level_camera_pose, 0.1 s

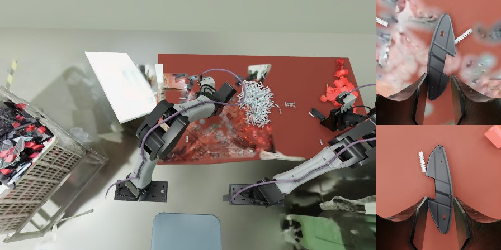R 620 833 351, -35 72 60, 87 1 49, 37. L 69 830 419, -17 77 62, 97 3 23, 33. Camera 854, -1 93 37, 100 1 0
R655708338465572560587501549037 L517708355483577562597503523033

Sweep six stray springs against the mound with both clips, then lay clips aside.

R646706335468574558587499549000 L527709360487576563598501518000
